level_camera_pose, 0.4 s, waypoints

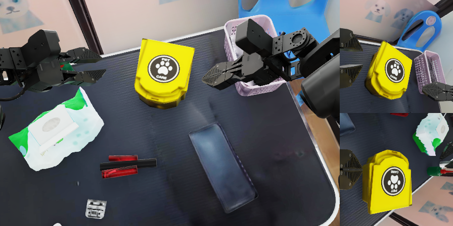R 96 719 370, -65 76 11, 16 0 99, 0. L -171 677 386, 58 68 44, 31 32 -90, 25. Camera 827, 0 93 37, 100 0 0
R524680343435576511516500599000 L457669346558568544531532410025

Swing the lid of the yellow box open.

L466678352552567552519550416000
